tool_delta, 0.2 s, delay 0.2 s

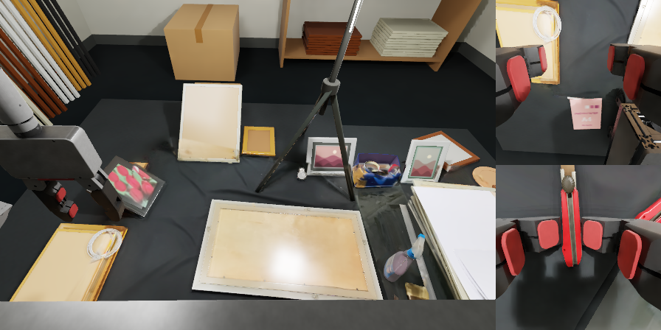R 392 963 63, 1 100 1, 97 -1 25, 3. L -431 586 342, -2 100 -4, 100 2 -2, 106. Base. Camera 964, 0 74 67, 100 0 0

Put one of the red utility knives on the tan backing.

R500497500500500500497 L500500500 B500500500
